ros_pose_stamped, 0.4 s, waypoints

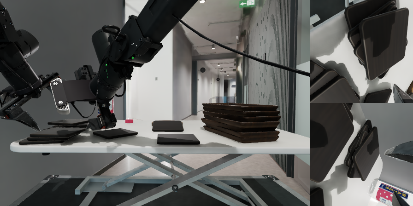R 473 174 69, 60 60 -53, 37 38 85, 88. L 482 273 56, 54 -24 -81, 73 -35 59, 88. Camera -34 -10 107, 100 1 -4, 1 -100 0
right_pose: {position: {x: 0.4731, y: 0.1740, z: 0.0686}, orientation: {x: 0.330, y: 0.811, z: 0.446, w: 0.186}}
right_gripper: {position: 0.0878}
left_pose: {position: {x: 0.4815, y: 0.2735, z: 0.0556}, orientation: {x: 0.803, y: 0.510, z: 0.172, w: 0.256}}
left_gripper: {position: 0.0878}

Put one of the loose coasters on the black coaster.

right_pose: {position: {x: 0.4550, y: 0.1858, z: 0.0606}, orientation: {x: 0.330, y: 0.816, z: 0.439, w: 0.182}}
left_pose: {position: {x: 0.4716, y: 0.2654, z: 0.0496}, orientation: {x: 0.810, y: 0.511, z: 0.150, w: 0.246}}
